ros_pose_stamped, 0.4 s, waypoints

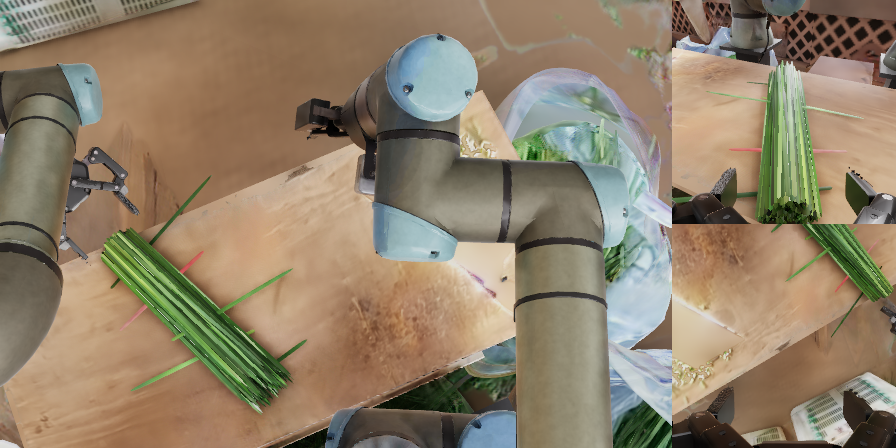R 405 -231 303, 31 11 -94, 43 87 25, 88. L 495 90 64, -77 -34 -54, -40 91 0, 87. Camera -16 -32 1353, 30 -13 -95, -39 -92 0
right_pose: {position: {x: 0.4052, y: -0.2314, z: 0.3030}, orientation: {x: 0.239, y: 0.956, z: 0.095, w: 0.139}}
right_gripper: {position: 0.0876}
left_pose: {position: {x: 0.4945, y: 0.0899, z: 0.0642}, orientation: {x: 0.181, y: -0.859, z: 0.099, w: 0.469}}
left_gripper: {position: 0.0872}

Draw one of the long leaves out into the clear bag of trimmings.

right_pose: {position: {x: 0.3866, y: -0.1374, z: 0.1820}, orientation: {x: 0.464, y: 0.882, z: 0.078, w: 0.033}}
